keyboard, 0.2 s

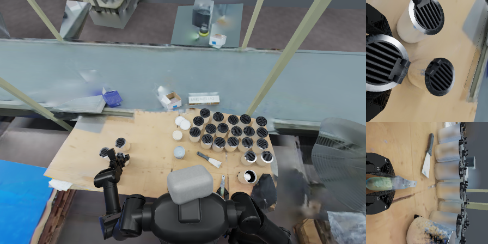R 245 1324 116, 17 40 90, 98 1 -19, 24. L -500 1344 347, -21 80 56, 94 0 35, 80. Camera 1345, -2 90 43, 100 2 0

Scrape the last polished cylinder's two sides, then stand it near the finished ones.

R> f1 x24 L> f1 x42
